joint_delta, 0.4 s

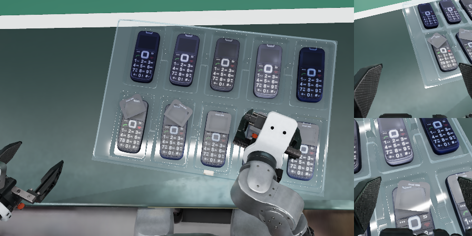R joints -1 -9 20 -44 52 50 -80, 244 -136 73, 72 -31 -62, -37 -93 3, 82. L joints 21 39 71 -48 -20 72 -79, 166 276 180, 75 -32 -59, -36 -93 4, 82. Camera 157 -12 703, 14 10 -99, 3 -100 -9

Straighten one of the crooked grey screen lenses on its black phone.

R501519533489517488445500
